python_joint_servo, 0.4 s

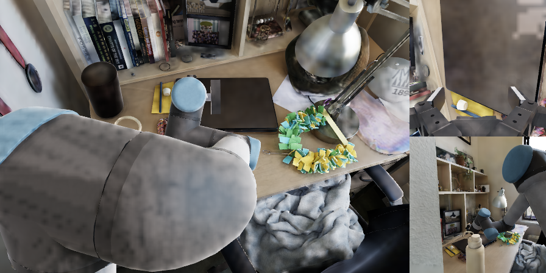R joints -174 -58 109 -177 -80 76, 673 244 105, 56 23 -80, -73 -31 -60, 85. Camera 154 1 787, 50 20 -84, 37 -93 0
arm.servo_j([-3.044, -1.020, 1.907, -3.089, -1.397, 1.325])
arm.gripper.move(0.085)

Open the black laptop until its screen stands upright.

arm.servo_j([-3.241, -0.894, 2.182, -3.795, -1.166, 1.291])
